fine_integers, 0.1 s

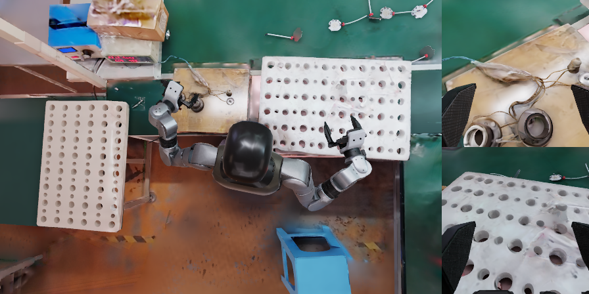R 194 -274 174, 88 38 -28, 39 -92 -3, 82. L 235 268 155, 75 -32 -58, -41 -91 -2, 82. Camera -1 -5 1076, 5 12 -99, 17 -98 -11
19402,-27358,17439,-22777,-4412,-17019,8220,23542,26799,15493,25910,-5608,13322,8220

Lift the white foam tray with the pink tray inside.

22968,-26628,16706,-22991,-4295,-16176,8220,24457,26575,15567,26260,-7058,14313,8220
